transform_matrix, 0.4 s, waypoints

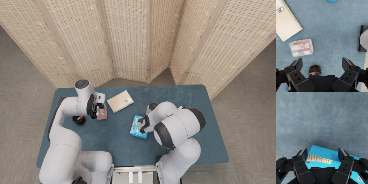R 323 -133 46, 1 0 -100, -100 -1 -1, 67. L 320 255 315, -3 1 -100, -100 1 3, 85. Camera -87 -16 1268, 50 -1 -86, -2 -100 0
right matrix: 0.009 -1.000 0.014 0.323 -1.000 -0.009 -0.001 -0.133 0.001 -0.014 -1.000 0.046; gripper: 0.067
left matrix: -0.007 -1.000 -0.028 0.320 -1.000 0.007 0.007 0.255 -0.006 0.028 -1.000 0.315; gripper: 0.085

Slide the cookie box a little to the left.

right matrix: 0.001 -1.000 0.003 0.321 -1.000 -0.002 -0.001 -0.129 0.001 -0.003 -1.000 0.046
